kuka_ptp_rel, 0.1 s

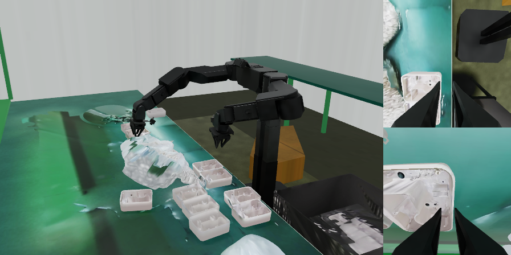R joints -84 15 115 -41 66 16 -56, 648 -187 29, 17 3 -98, -12 99 0, 26. L joints 90 -67 -105 106 70 -48 -53, 337 276 108, 0 -26 -97, -100 -1 0, 25. Camera 998 1680 765, -33 -88 -34, -94 35 0

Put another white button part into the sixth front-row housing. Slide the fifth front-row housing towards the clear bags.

R: PTP_REL {A1 -0.60, A2 0.29, A3 -0.08, A4 -0.61, A5 -0.01, A6 0.26, A7 -0.43}
R: GRIP(26.0)
L: GRIP(25.8)
